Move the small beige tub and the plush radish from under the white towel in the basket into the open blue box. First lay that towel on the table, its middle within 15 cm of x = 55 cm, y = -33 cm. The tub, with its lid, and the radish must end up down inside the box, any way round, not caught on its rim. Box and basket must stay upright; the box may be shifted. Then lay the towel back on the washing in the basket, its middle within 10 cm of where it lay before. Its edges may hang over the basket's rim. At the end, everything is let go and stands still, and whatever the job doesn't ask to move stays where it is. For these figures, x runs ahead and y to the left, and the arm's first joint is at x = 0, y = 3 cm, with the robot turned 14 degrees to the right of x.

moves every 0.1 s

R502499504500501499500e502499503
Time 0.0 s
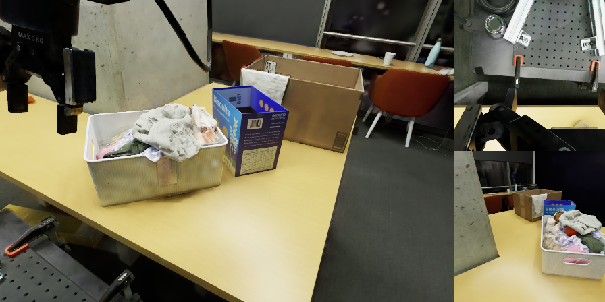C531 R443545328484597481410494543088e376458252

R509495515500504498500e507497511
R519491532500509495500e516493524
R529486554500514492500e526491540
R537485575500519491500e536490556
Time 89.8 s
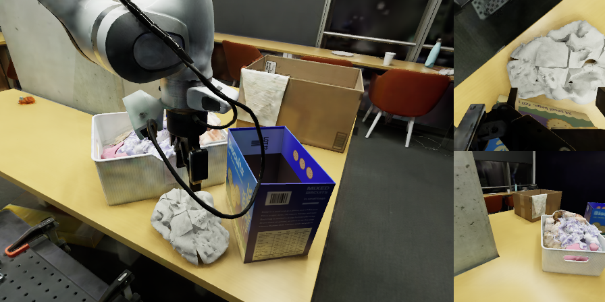C531 R486591362500600500457500590085e411463295

R494552504500504500500
R494551504500504500500
R494550503500504500500
R494539503500504500500
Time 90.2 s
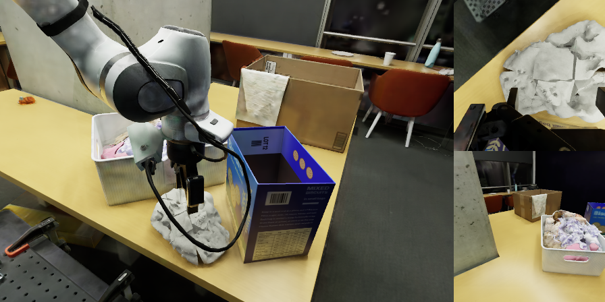C531 R485606363500600500460500592085e417467301

R495535502
R496530502
R497521501
R497519501
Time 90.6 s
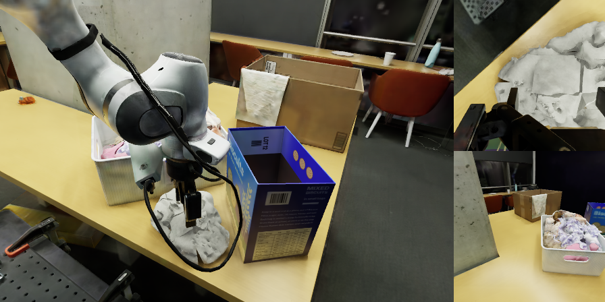C531 R485615363500600500462500592085e421471305

R498517502
R498516502
R498514502
R498513502
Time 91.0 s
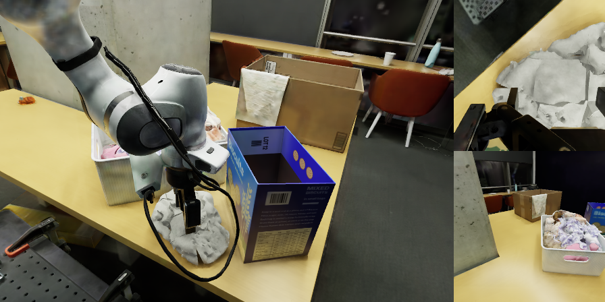C531 R484620363500600500462500592085e423473307

R498511503
R499511503
R499510503
R498511503
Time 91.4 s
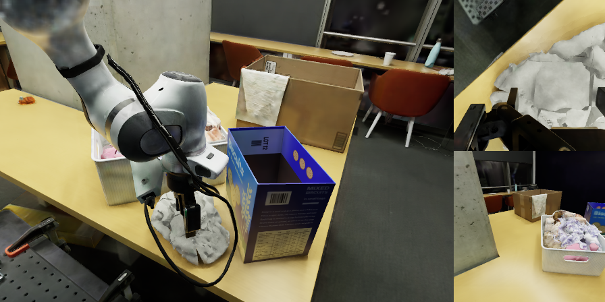C531 R485623363500600500462500593085e424475308

R498508503
R498505503500500500460
R498503503500500500460
R498503502500500500460
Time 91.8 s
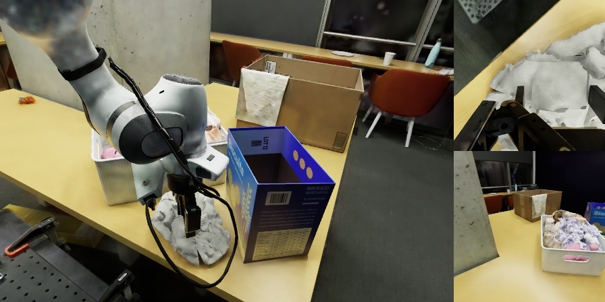C531 R485624364500600500462500592067e425475309

R497503501500501500460
R496504500500501500460
R496504500500500500460
R496503499500500501460
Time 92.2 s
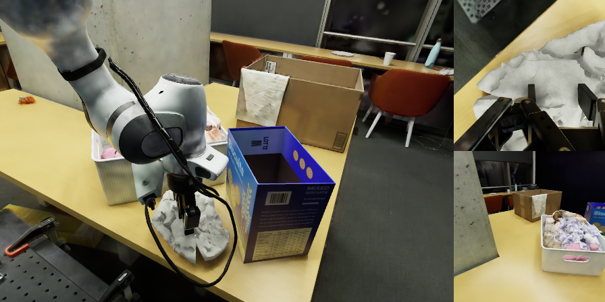C531 R485624364500600500462500593050e425476309

R497503498500500501460
R497502498500500501460
R498502498
R498502498
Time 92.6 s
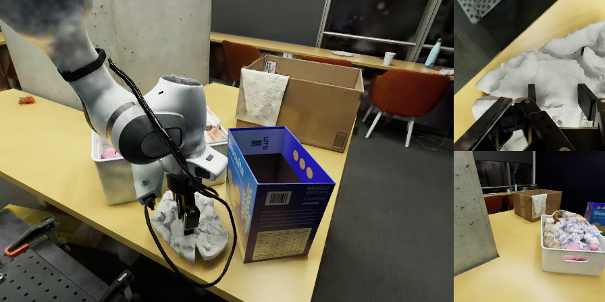C531 R485624364500600500462500593049e425476309

R498502498
R498501498
R499501498
R499501498
